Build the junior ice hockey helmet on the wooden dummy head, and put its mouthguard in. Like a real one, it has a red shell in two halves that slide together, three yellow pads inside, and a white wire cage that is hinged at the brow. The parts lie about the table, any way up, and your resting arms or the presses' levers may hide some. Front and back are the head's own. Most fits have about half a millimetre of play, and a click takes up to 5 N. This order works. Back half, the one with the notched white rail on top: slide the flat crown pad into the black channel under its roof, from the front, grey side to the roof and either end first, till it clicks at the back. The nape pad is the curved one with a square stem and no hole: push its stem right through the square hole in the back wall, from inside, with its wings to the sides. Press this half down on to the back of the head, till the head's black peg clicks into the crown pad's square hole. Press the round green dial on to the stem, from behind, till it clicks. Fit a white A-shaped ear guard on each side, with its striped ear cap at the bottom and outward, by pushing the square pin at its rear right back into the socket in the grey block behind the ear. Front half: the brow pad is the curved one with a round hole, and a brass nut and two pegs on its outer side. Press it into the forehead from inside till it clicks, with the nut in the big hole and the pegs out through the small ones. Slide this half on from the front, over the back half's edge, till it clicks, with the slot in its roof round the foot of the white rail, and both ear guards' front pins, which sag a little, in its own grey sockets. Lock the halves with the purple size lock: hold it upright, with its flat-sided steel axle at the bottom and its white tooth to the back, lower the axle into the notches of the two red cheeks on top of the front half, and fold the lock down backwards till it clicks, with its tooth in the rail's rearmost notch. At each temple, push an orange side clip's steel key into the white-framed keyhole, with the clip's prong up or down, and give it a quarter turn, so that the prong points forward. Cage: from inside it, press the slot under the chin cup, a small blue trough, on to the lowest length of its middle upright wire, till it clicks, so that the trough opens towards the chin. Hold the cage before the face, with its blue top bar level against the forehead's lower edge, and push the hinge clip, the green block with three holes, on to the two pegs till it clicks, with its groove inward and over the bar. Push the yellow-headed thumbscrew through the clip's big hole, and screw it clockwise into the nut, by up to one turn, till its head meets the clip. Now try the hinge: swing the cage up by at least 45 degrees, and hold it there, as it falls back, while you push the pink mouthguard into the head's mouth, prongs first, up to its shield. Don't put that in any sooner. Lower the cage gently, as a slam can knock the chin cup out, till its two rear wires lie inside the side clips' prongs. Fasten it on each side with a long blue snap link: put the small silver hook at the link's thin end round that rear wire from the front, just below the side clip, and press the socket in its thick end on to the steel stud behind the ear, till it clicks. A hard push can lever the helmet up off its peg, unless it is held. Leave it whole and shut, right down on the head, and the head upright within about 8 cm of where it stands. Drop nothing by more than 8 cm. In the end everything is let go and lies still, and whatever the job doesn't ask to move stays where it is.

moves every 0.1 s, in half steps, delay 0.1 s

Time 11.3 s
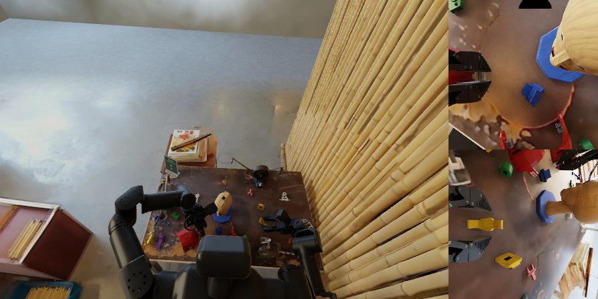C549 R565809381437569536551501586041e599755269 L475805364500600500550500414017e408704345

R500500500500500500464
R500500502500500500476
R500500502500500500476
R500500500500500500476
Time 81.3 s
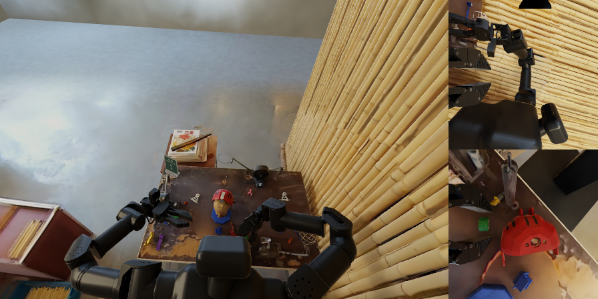C549 R537806357481597484435500576049e617703324 L468734350592484463460472413025e377721301

R496516497
R498512498
R498512500
R498512500
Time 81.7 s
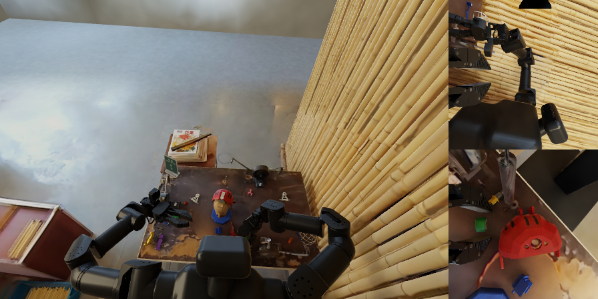C549 R537809356481597484435500576049e616705325 L468734350592484463460472413025e377721301

R498510498
R498506498
hold
R500500502502500500460
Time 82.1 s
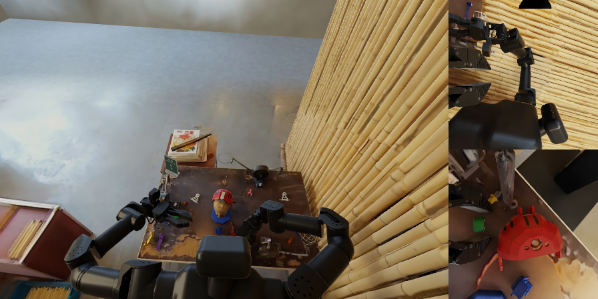C549 R536810356481597484435500576049e615705325 L468734350592484463460472413025e377721301

R500500502502500498460
R502500500500500498460
R500500500500498500472
R500500500500500500472
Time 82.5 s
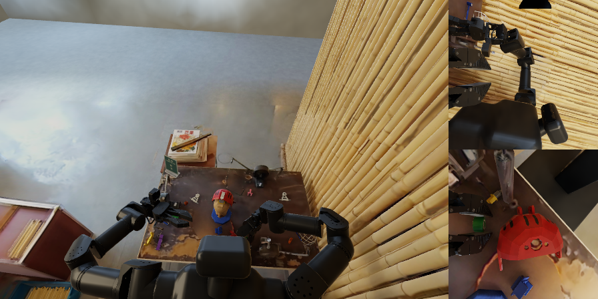C549 R536810356481597485435499576029e615705325 L468734350592484463460472413025e377721301

R502500500500500500472
hold
hold
hold
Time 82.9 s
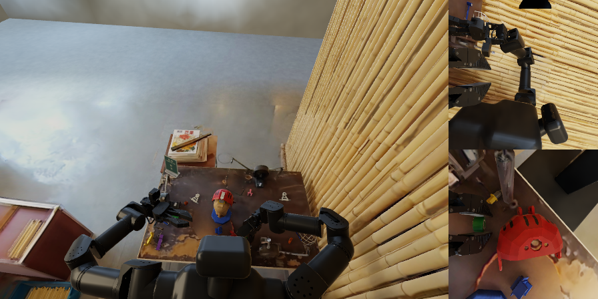C549 R536810356481597484435499576029e615705325 L468734350592484463460472413025e377721301

hold
R500488502
R500476500
R498450502
R498430502
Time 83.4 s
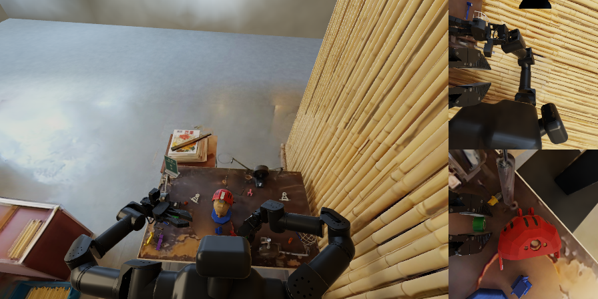C549 R537807356482597484435500576029e616704324 L468734350592484463460472413025e377721301

R494422509502504502490
R493426513500508502490
R489410524497518504490
R485390534497526506490
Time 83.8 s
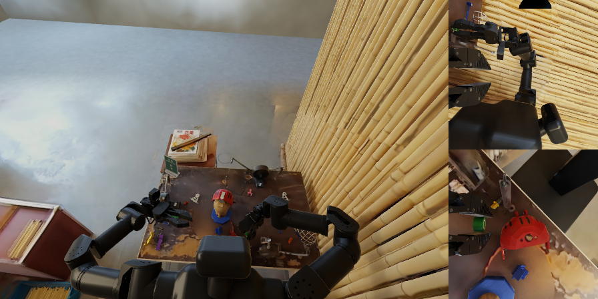C549 R537793357480597483439501579029e619699322 L468734350592484463460472413025e377721301

R483392544497532507490e507484495
R483404546495536507490e500492500
R481422543492538509490
R481432543493536507490
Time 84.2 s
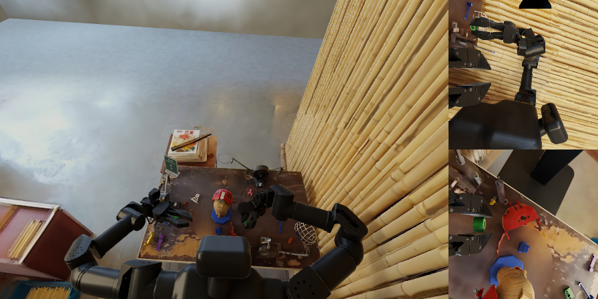C549 R534774364472595484460504592029e620695322 L468734350592484463460472413025e377721301

R483442548495536507490
R481448547495538507490
R483456546493538507490
R481460543493536507490
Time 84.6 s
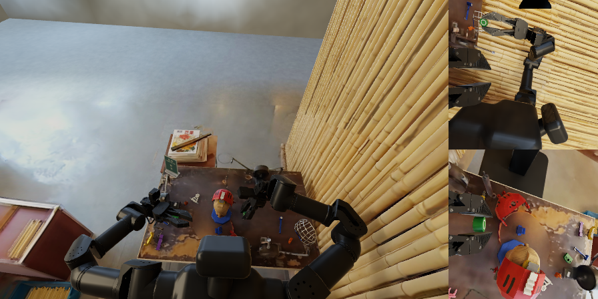C549 R532763372464592487487509599029e617693325 L468734350592484463460472413025e377721301

R481466543493536507490
R481470543492536509490
R481474543492538509490e475520522
R482476541493538507490e473524523
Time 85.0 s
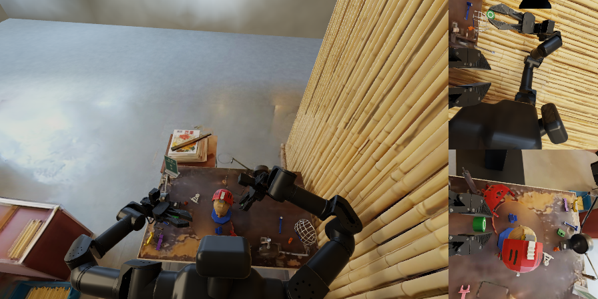C549 R529757381457590492513515598029e613693329 L468734350592484463460472413025e377721301

R478480539492536509490
R480480541492536509490
R482482541490538508490
R478482541490536508490
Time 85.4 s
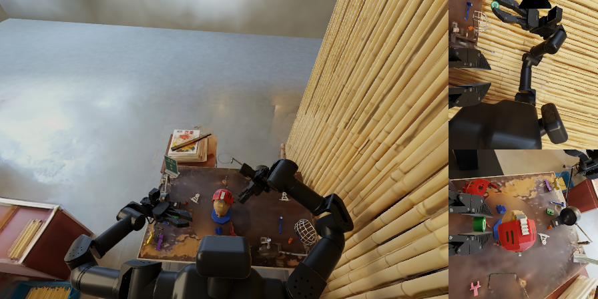C549 R526754390453588500539521590029e607698334 L468734350592484463460472413025e377721301

R478484541490536510490e468510520
R478486539490538510490e474502517
R487488544491540506490
R484490542490536508490
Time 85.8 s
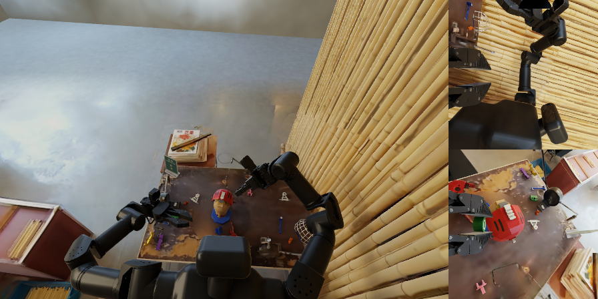C549 R523751398450586508561528574029e601701338 L468734350592484463460472413025e377721301

R484496542490536510490
R486500542490538508490
R486506540489538506490e504486499
R486508538491538506490e504488499
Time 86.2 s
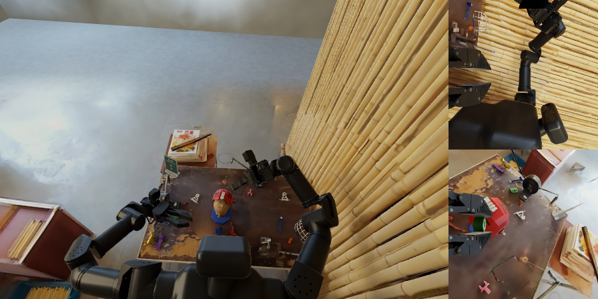C549 R519750407447583516576537553029e598702340 L468734350592484463460472413025e377721301

R494512542491538502490
R491516537491536504490
R485524536491536506490
R483528535490538508490
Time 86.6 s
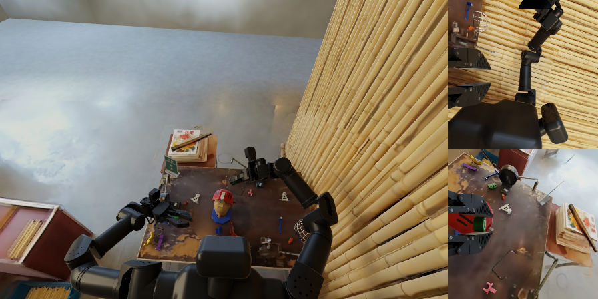C549 R518751416450583526586543528029e598702340 L468734350592484463460472413025e377721301

R481538533488536508490
R481546533489536506490
R483558533491534506490
R482566527491530506490
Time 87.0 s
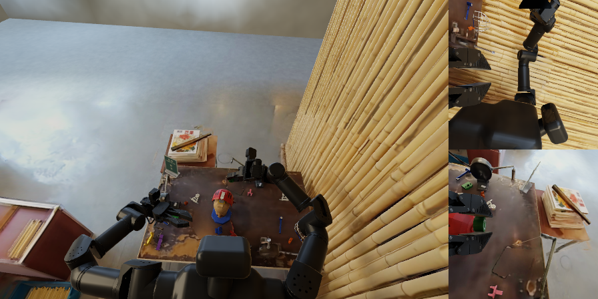C549 R515759425455583534588548501029e595709340 L468734350592484463460472413025e377721301

R488556520493522505490
R489556512495516503490
R492558511495512503490e478538496
R491558504496510501490e478536496
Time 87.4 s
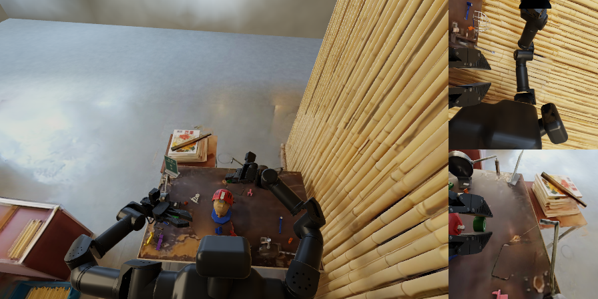C549 R514770429458583537585550485029e591715339 L468734350592484463460472413025e377721301

R491544506497508504490
R493532507497506504490
R498520502
R494506491
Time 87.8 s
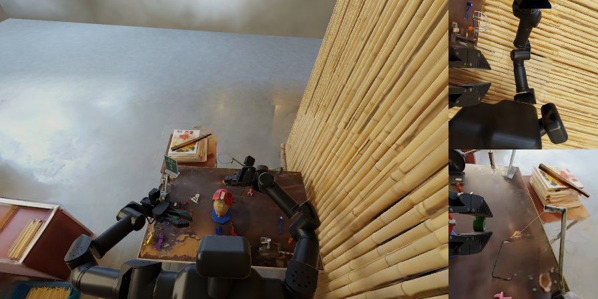C549 R513779431459583538584551480029e589720339 L468734350592484463460472413025e377721301

R493500484
R494500480
R495500483
R495498485
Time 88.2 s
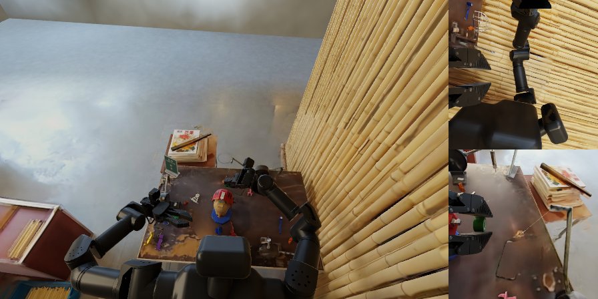C549 R512779428459583538584550480029e590721338 L468734350592484463460472413025e377721301

R495498485
R495498485
R496500491
hold
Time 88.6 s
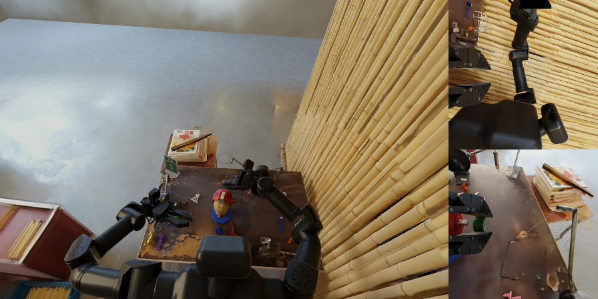C549 R511779425459583538584551480029e591722336 L468734350592484463460472413025e377721301

hold
hold
R497500495502502498490
R494500489506502499490
R494502489
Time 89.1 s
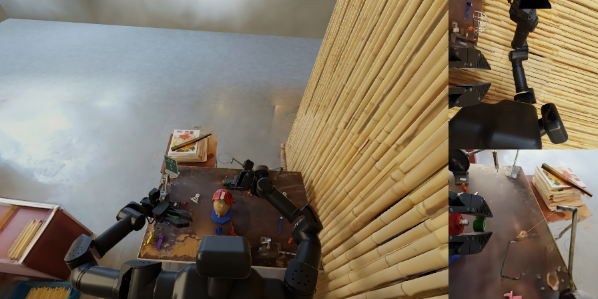C549 R511779425460583539584550480029e591723336 L468734350592484463460472413025e377721301

R497502493
R498498498
hold
hold
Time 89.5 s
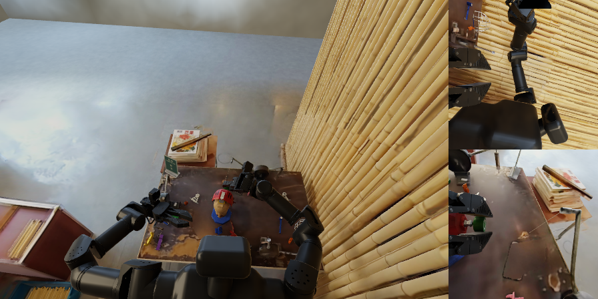C549 R510779423460582540584551480029e593724335 L468734350592484463460472413025e377721301

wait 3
R500500498500500498490
R501500496
R497502493
R499502494
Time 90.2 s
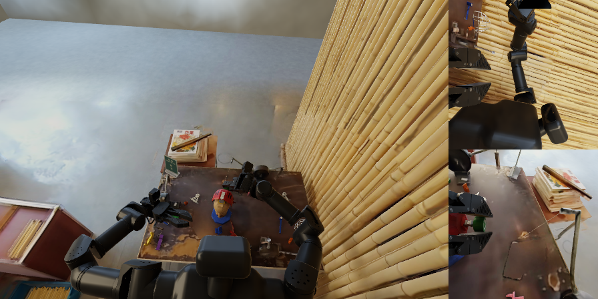C549 R510779423460582540584550480029e593724334 L468734350592484463460472413025e377721301

R499502494
R499500494
R500500492
R499500496
